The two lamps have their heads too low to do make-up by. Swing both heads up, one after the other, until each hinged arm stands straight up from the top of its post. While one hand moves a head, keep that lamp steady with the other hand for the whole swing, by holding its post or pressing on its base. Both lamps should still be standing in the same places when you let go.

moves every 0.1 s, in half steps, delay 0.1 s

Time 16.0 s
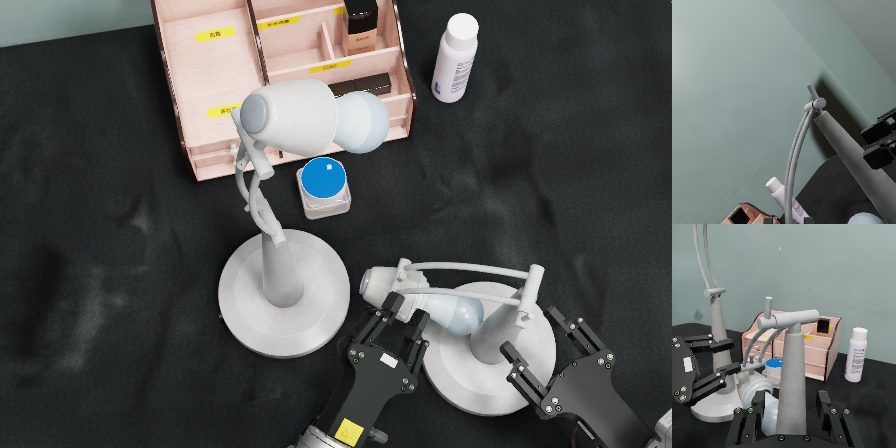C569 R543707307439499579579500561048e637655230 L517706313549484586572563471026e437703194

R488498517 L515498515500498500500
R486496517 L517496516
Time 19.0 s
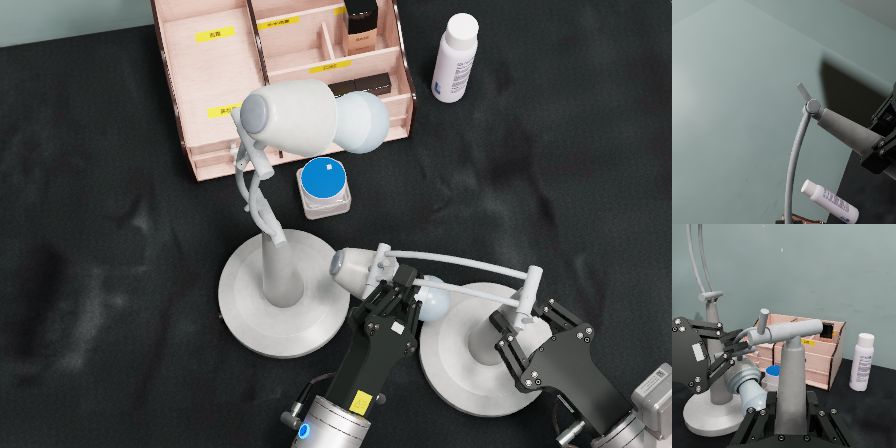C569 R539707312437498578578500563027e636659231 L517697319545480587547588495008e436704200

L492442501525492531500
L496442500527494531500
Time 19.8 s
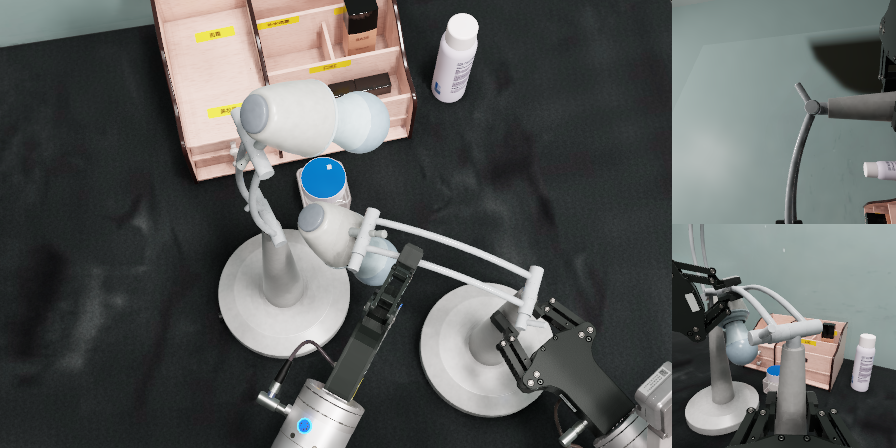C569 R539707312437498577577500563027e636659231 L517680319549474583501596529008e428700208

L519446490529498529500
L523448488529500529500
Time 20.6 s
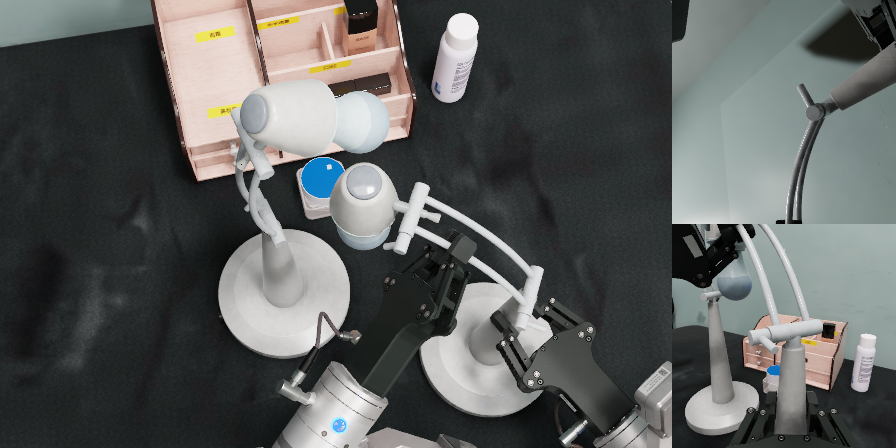C569 R539707312436498577577500564027e636659231 L527666316559468574461569561007e423697220

L542470480527506531500
L542474480527506529500
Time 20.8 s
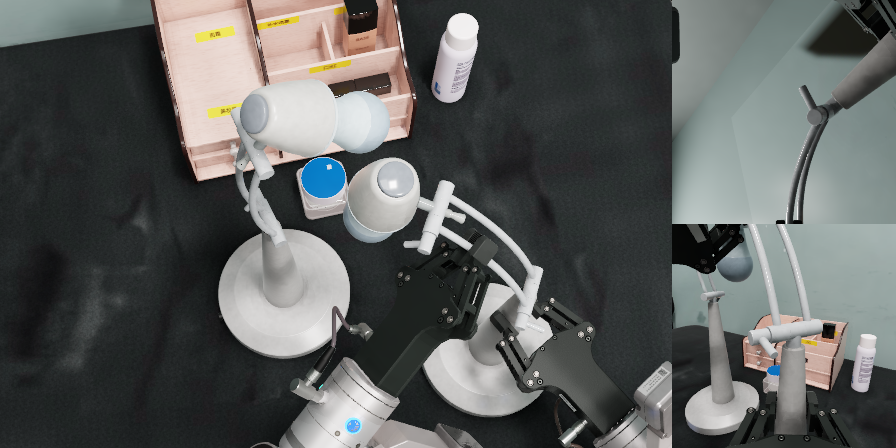C569 R539707312436498577577500564027e636659231 L531663314564468570455558568007e423695223

R496502502 L544478480529506529500
R496502502500504500490 L546482480527508529500
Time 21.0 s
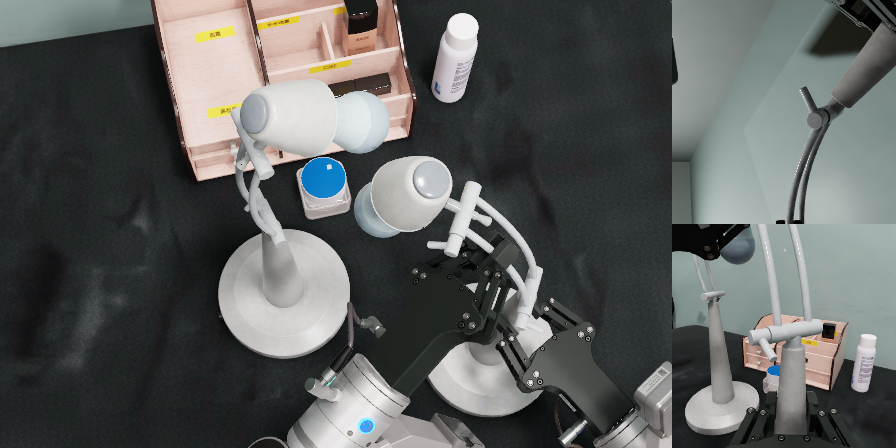C569 R539707312436498577577500564027e636659231 L535661313568468566450546573007e423694227

L544486480524508524500
L536490483518508518500
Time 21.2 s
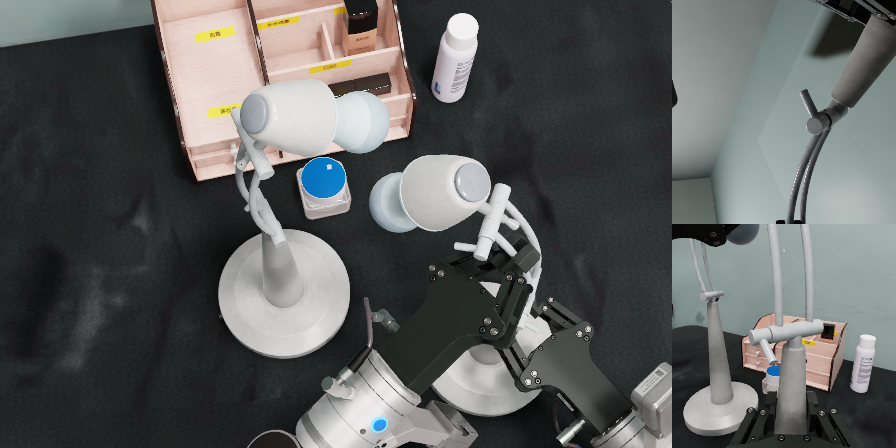C569 R539707312437498578578499563027e636659231 L539660312572470562448535578007e422693230

L530494485515508513500
L528496485513506513500
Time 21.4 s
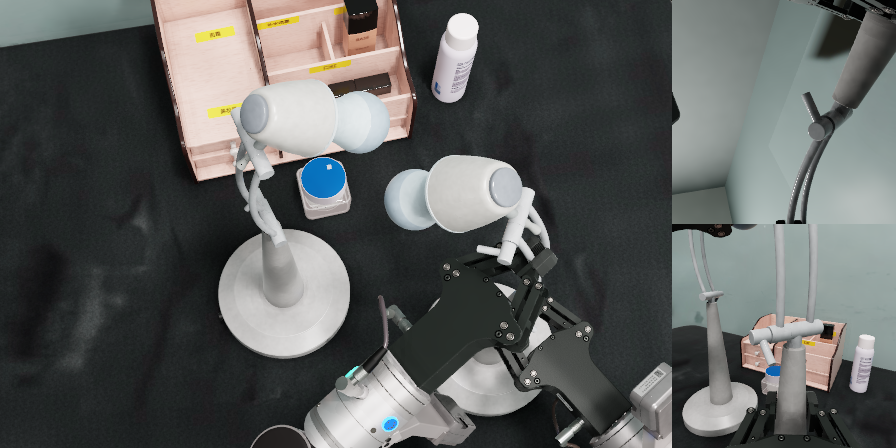C569 R539707312437498578578499563027e636660231 L541660311575470559448528580007e423692232

R498502502498502502490 L525496486511506511500
L521496486509506509500
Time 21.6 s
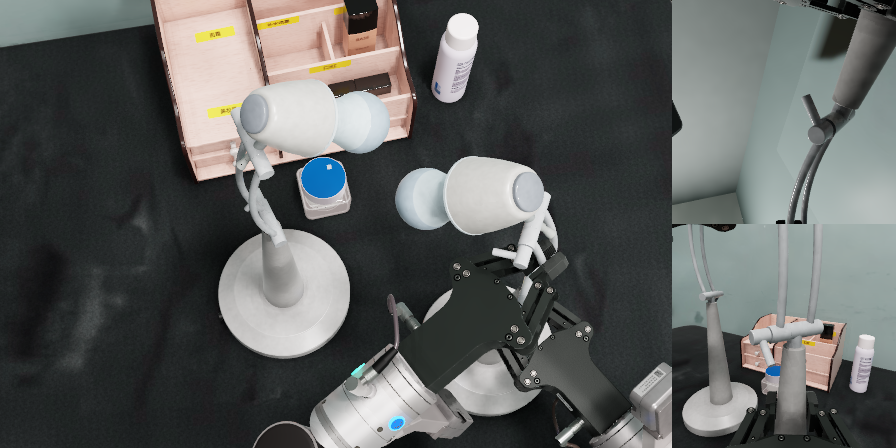C569 R539707312437498578578499563027e636660231 L543660310577471558447523582007e423691234

L521498486509506509500e494482526
L517498488505506507500e492482523
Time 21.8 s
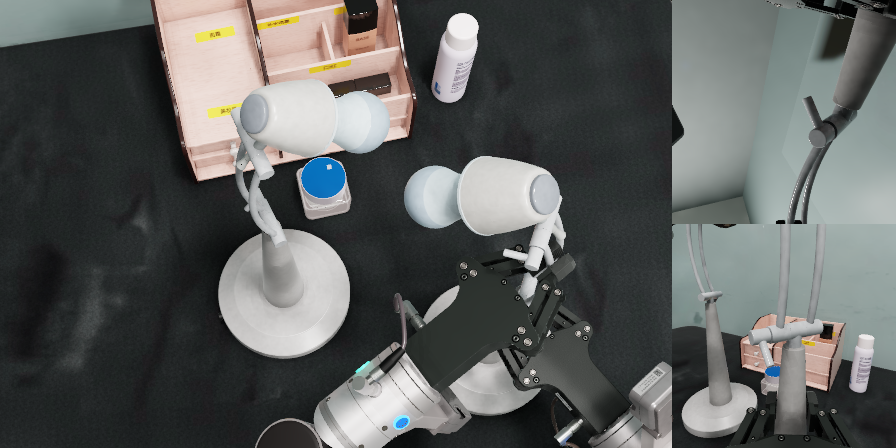C569 R538707312438498578578499562027e636660231 L545660310578472556448519583007e422690236

R500502500498502500490 L513498489507504507500
L513498489509504509500
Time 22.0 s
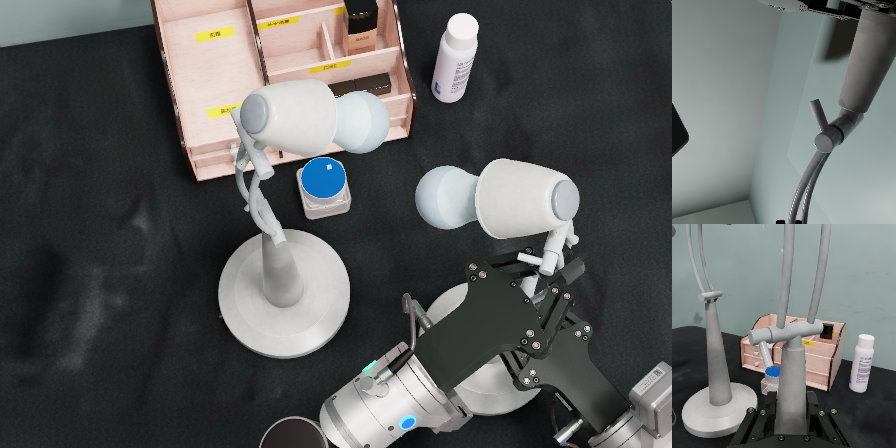C569 R538707312438498578578499562027e636660231 L546660309579473555448517584007e422689238

L513498489505504507500
L509498491
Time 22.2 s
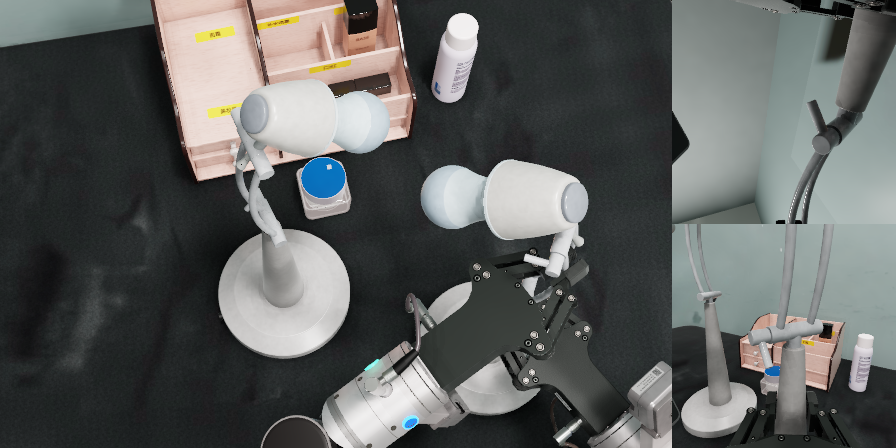C569 R538707313438498578579499562027e636660231 L547660309580474554448514584007e422689238

L505496490e495490510
L505496492e495490510
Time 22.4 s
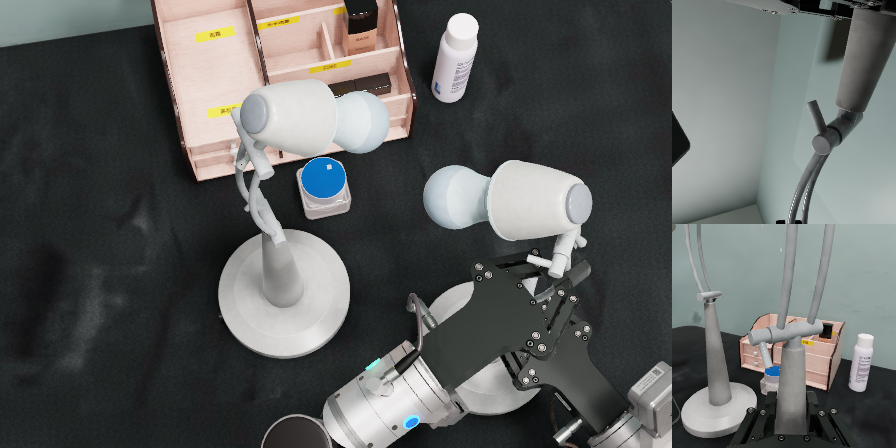C569 R538707313438498579579500562027e636660231 L547660309580474554448514584007e422688239

L503496492
L503496492
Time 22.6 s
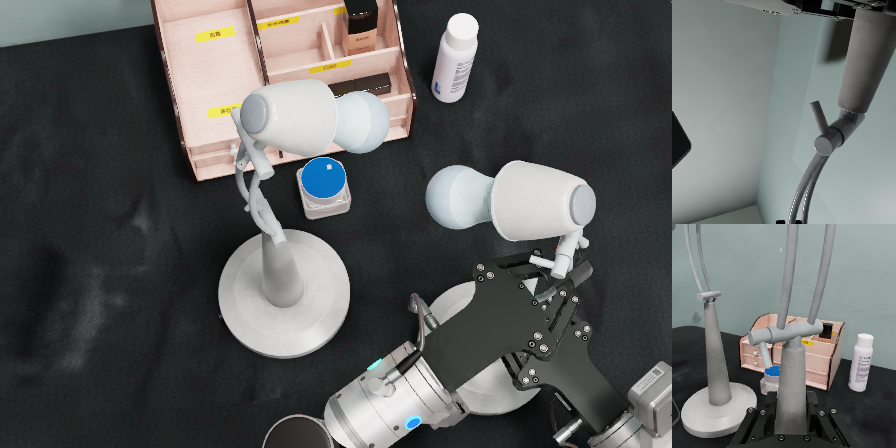C569 R538707313438498579579499562027e636660231 L547660309580474554448514584007e421687240

L503496492
L503496494
L503498494
L503498494
L503498494
L503498494
L502498496
L502498496
L503498494
L500498496
L500498496
R504502496500502500535 L497498492502502498540
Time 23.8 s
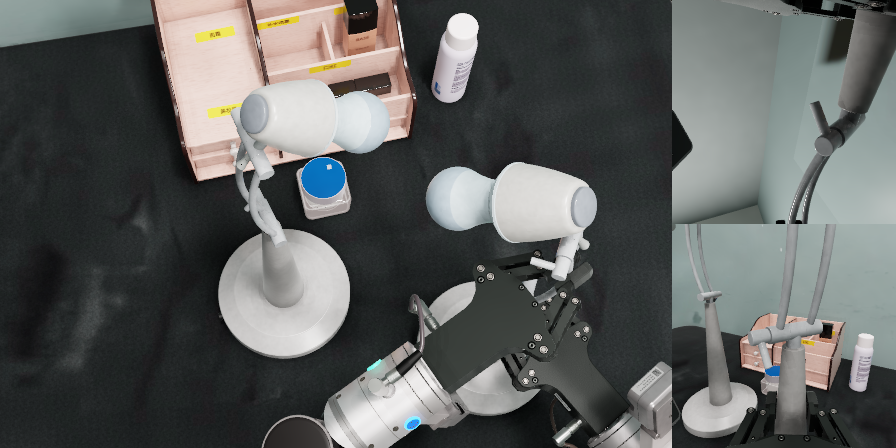C569 R538707312438498578578500562027e636660231 L547660308581474553448513585007e421687240

R509502491500502500535 L493500489500502498540
R518500480500502500526 L475510490500498500540
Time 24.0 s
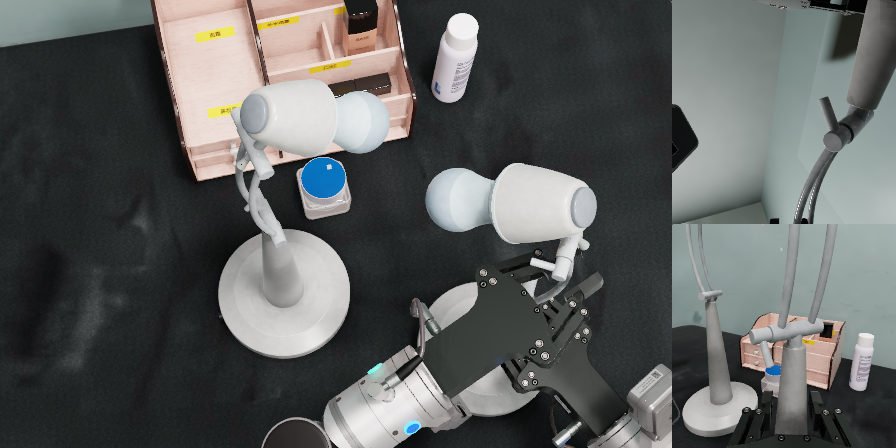C569 R538707311438498579579500562054e636659231 L547658305582472550451513586037e420687239

R529500471500502500508 L459522492498496502525
R540504458 L445528485498496502513e447470469
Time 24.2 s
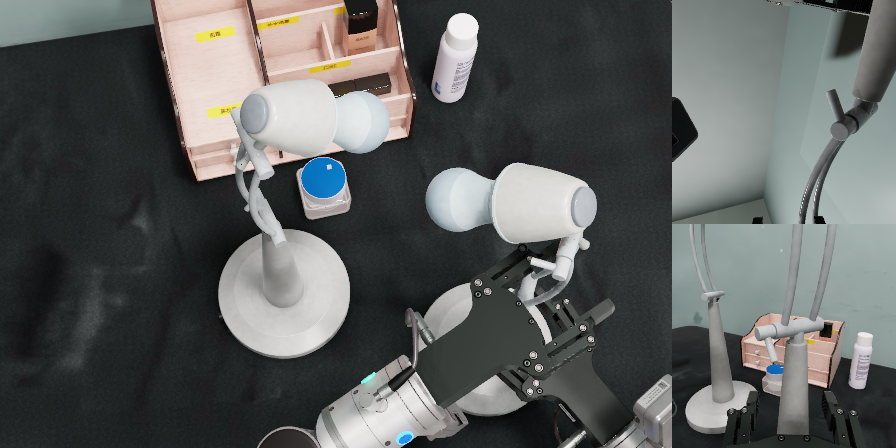C569 R541707308438498579579500562061e637657230 L544660303582472550451513586058e417686236

R547504448 L438530478498496502505e441464462
R547506448496498500500 L440534480
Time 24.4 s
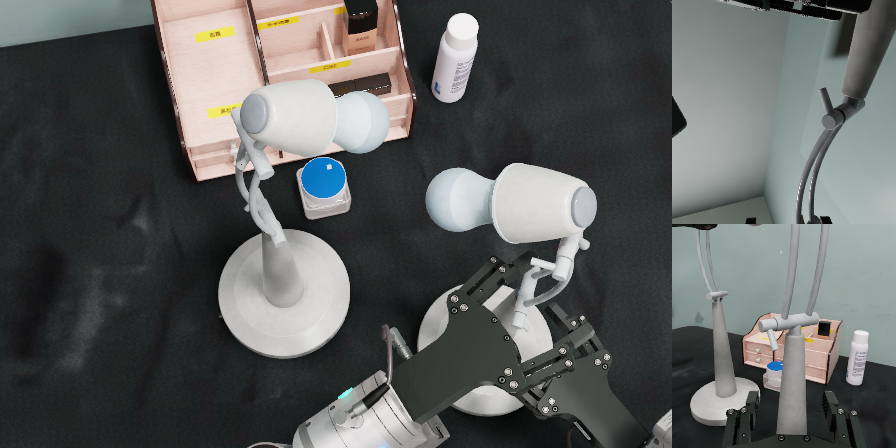C569 R545707303439498579579500561061e638653230 L538661300581471551451513586062e412683233

R542506456 L446530481
R531504471 L461524490
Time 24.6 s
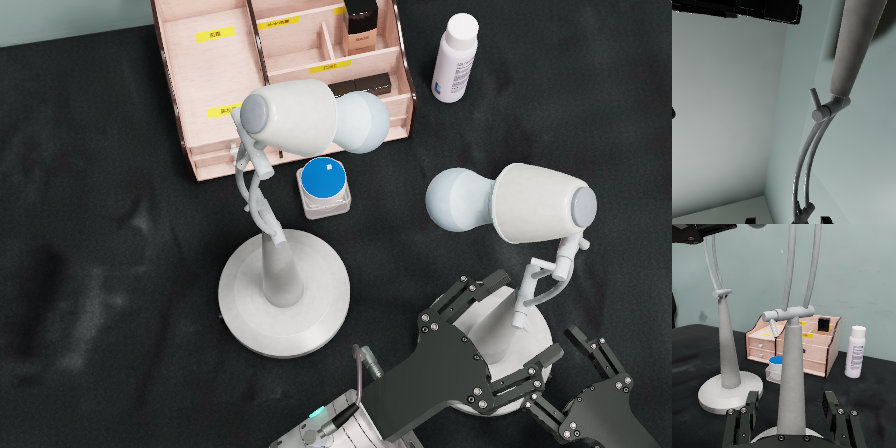C569 R549707298437498578578501563061e639649229 L534663297581471550451513586062e408680229

R520502482 L474520498500498502500
R513500493 L484512504
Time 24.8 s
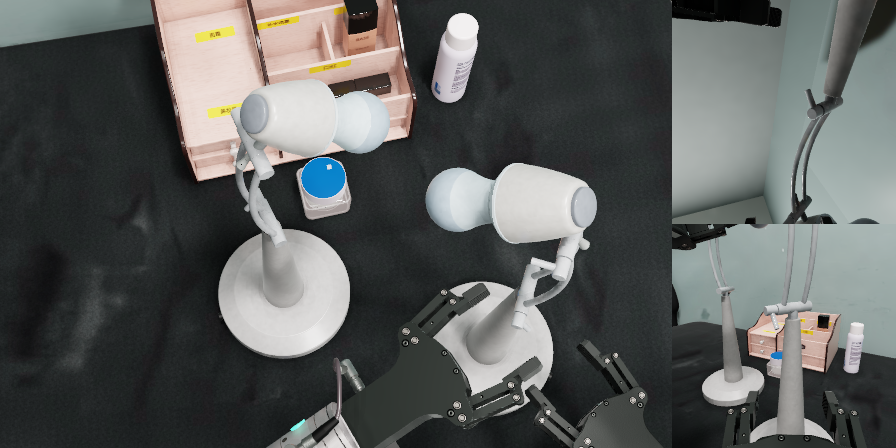C569 R550707296437499578578501563061e639648229 L532664296582471550452512587062e406679227

R508500499 L489514511
R506500503 L493512511
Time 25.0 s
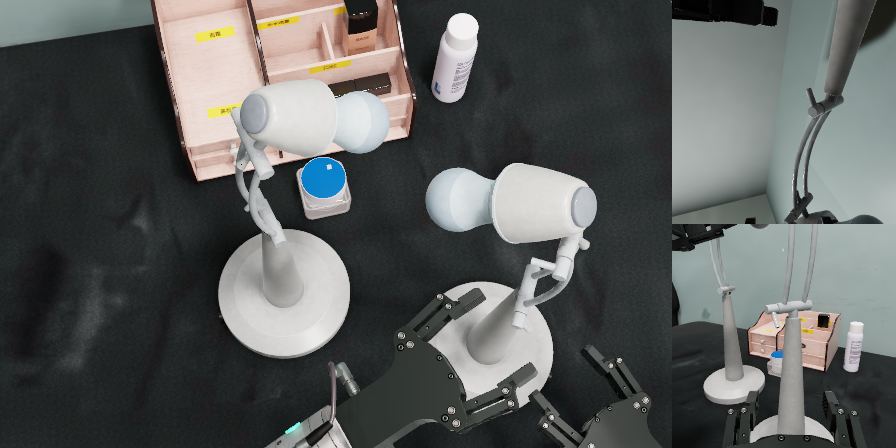C569 R550707295437499578578501563061e639647229 L531664295582471550452512587062e406679226

R506500503 L493510511
R506500503 L493510511
R506500503 L493510511
R504500502 L493508509
